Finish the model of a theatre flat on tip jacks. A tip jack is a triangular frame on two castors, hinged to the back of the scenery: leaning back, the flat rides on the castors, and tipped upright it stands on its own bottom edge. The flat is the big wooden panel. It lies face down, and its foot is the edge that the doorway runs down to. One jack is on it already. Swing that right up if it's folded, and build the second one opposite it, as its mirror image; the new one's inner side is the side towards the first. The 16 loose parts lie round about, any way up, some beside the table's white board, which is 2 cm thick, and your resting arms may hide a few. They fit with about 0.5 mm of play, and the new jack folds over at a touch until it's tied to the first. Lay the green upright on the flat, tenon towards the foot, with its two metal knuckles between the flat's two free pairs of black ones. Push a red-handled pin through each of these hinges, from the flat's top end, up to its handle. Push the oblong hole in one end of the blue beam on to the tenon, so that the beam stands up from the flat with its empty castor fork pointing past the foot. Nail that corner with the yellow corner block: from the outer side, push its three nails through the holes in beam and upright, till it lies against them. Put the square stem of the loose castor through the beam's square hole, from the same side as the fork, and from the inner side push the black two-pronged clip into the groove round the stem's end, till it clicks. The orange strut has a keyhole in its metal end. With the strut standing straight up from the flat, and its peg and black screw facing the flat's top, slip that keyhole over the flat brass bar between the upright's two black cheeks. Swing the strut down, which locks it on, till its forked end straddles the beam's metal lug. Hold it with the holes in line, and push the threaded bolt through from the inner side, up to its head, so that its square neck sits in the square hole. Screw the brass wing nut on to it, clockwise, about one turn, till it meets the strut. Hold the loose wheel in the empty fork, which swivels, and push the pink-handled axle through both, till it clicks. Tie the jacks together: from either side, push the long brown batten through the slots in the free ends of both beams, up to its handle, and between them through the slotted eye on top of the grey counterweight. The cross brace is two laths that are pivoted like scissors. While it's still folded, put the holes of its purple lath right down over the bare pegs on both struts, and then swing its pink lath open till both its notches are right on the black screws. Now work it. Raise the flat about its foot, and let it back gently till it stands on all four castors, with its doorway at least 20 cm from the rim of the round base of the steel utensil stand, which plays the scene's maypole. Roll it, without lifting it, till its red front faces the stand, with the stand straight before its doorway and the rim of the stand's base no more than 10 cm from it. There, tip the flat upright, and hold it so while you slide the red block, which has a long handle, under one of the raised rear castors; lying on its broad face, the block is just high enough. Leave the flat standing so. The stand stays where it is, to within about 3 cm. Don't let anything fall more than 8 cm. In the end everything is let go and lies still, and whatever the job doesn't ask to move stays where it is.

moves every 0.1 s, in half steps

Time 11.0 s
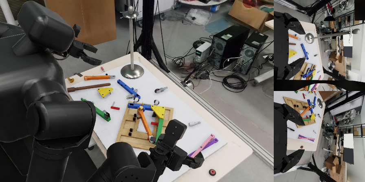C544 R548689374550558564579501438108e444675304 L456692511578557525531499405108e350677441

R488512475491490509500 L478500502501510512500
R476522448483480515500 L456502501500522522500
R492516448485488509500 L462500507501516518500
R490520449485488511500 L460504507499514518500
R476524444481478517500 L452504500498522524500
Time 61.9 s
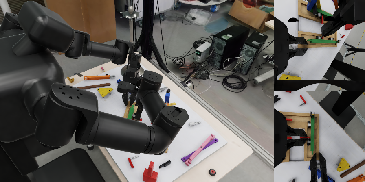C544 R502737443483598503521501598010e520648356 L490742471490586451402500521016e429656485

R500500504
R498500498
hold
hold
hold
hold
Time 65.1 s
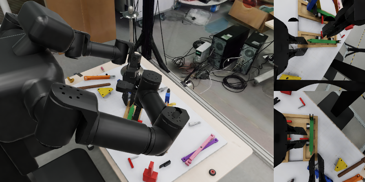C544 R501732441481598503521501598022e520648352 L490742471490586451402500521016e429656485

R525434480511518507537
R510470467515526515537
R504500446511532517528
R500502446511532515511
R500504446509532513500
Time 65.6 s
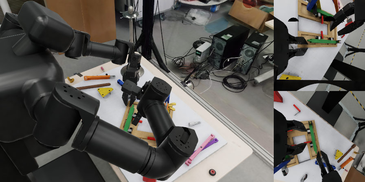C544 R501726432472594520544494590059e521647333 L490742471490586451402500521016e429656485

R500504444505534512500
R500504442503536510500
R499504440501536508500e474508426
R499504436494536506500e473508436
R495504436492538505500
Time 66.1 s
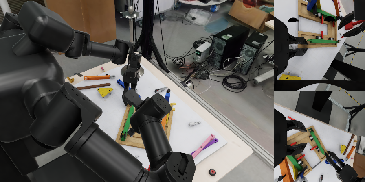C544 R500727417473592529571498571059e516649315 L490742471490586451402500521016e429656485

R497504436488536499500
R497504432484532497500
R495502434480528496500
R497502430477528494500
R495500438477520492500
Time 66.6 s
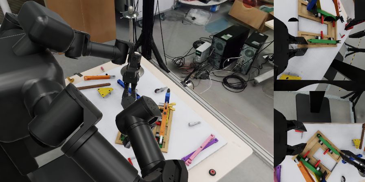C544 R498728401483596520587505550059e513651310 L490742471490586451402500521016e429656485

R494502446477514492500
R497502458481510491500
R496500478492504495500
R515498481489504491500
R516498477487504491500
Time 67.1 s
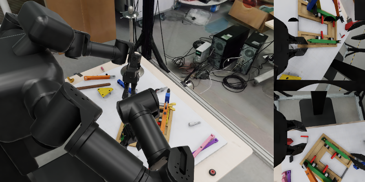C544 R495728390488599508590507543059e519646316 L490742471490586451402500521016e429656485

R516498477487502493500
R515500481490502495500
R511502483492502495500
R509504485494502494500
R507504485494502496500
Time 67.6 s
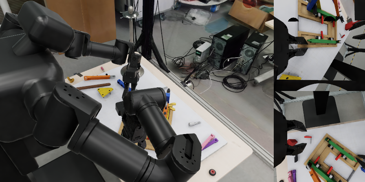C544 R496728386492600501591507541059e523641321 L490742471490586451402500521016e429656485

R505504484492502497500
R507502485492500497500
R509502491
R510502495
R508502495e506486500
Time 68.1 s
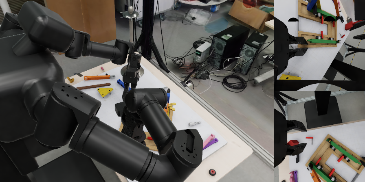C544 R495728384493600497591508541059e524639323 L490742471490586451402500521016e429656485

R508502497e506488500
R510502495
R508502495
R506502496
R506502496
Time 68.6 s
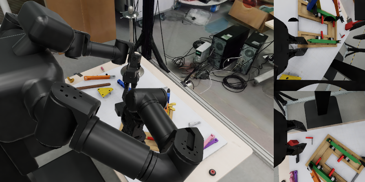C544 R496728384493600497591507541059e525638324 L490742471490586451402500521016e429656485

R508502495
R508502495
R508502497
R508502497
R508502497
R506502498
R506502498
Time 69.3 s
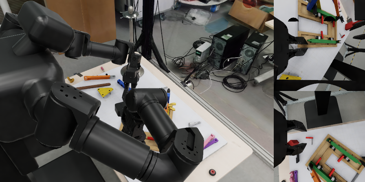C544 R496728384493600497591508541059e525638324 L490742471490586451402500521016e429656485

R506528496500504498484
R508546493500506498484
R501550484496504500488
R503540488e504492506
R501534490e509486509
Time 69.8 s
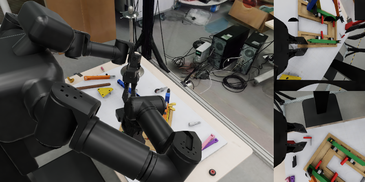C544 R495736384493600498592507539044e524639323 L490742471490586451402500521016e429656485

R509526491
R508522493498502498500
R506516496
R506516496e507488510
R504516496e509484511
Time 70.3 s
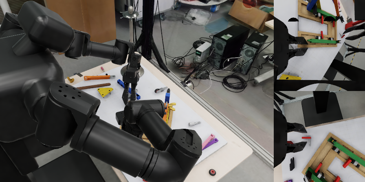C544 R495741384493600498592508538044e525638325 L490742471490586451402500521016e429656485

R510514493
R508516495
R508514495
R506508494498502498460
R506504494498502498460e504492504
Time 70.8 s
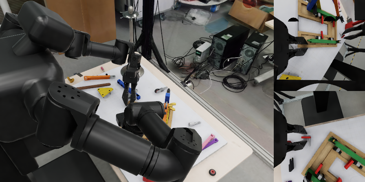C544 R495743383493600498592507538025e525638326 L490742471490586451402500521016e429656485

R506504496500500498466e504490506
R510502497500500498485
R508502495498500498491
R508502495498500498491
R510502495498500498491
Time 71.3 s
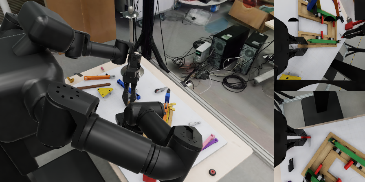C544 R495743384493600498592507538010e526637327 L490742471490586451402500521016e429656485

R510504495
R510504497
R508504497
R508504495
R508504495
R508502495
R508502495
R508504495
R508504495
R508502495
R508502495
R508504495
R508504495
R508466497500498498491
R508428501500492498491
R514444521504480496491
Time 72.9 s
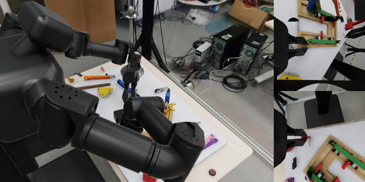C544 R494737382493600496591508541010e527634326 L490742471490586451402500521016e429656485

R516480531504470494491
R508500521502464494491
R503504518500464496491e515462541
R503504516500466496491e513456543
R511504517502464494491
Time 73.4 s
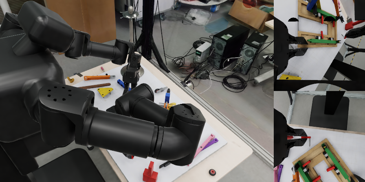C544 R495735390497600498572504569010e530626336 L490742471490586451402500521016e429656485

R511504515500464494491
R509506513500464494491
R509506517502466494491
R509506515500466494491
R509504517500464494491
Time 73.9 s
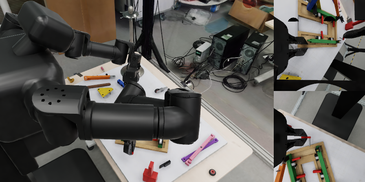C544 R494736395500600499549501587010e531619345 L490742471490586451402500521016e429656485

R513506517500466494491
R518508521500466494491
R518508525502468494491
R517506515502482494491e497490516
R517508511500494496491e498504506
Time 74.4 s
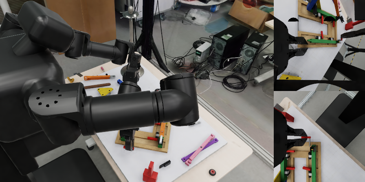C544 R494737400503600500523499597010e530612354 L490742471490586451402500521016e429656485

R513510513
R513508517
R511504519
R512502521
R511504519
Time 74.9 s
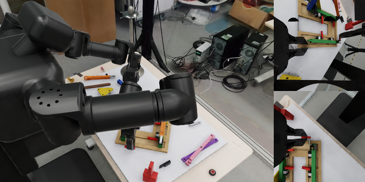C544 R496739403503600499522500597010e530614356 L490742471490586451402500521016e429656485

R511504519
R509502517
R509500513
R509500507
R508500505
R508500505
R508498505
R508498505
R506498506
R506498506
R506498506
R506498506
R506498506
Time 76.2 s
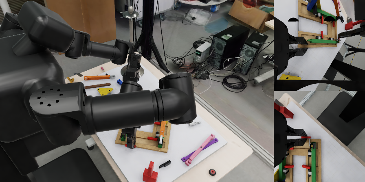C544 R496740405503600500522500597010e530614357 L490742471490586451402500521016e429656485

R506500504
R504500502
hold
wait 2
R502498506500498498491
R503498510
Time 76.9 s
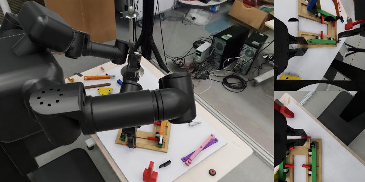C544 R497740405504600500522499598010e530614358 L490742471490586451402500521016e429656485

R503498514498498498491
R503496516
R501498512
R500498504
R500500500
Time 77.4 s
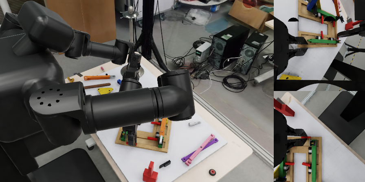C544 R497739408505600499521500598010e529614360 L490742471490586451402500521016e429656485

hold
hold
R498498500
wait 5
R500498504
R501500508
R503500512
R503500512
R503502512
R503502512
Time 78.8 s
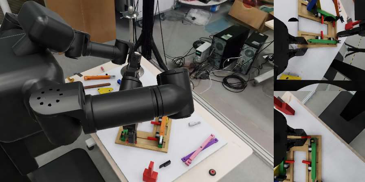C544 R498739410505600499521500598010e529614361 L490742471490586451402500521016e429656485

R503502508
R503502510
R503502512
R503502510
R500502504
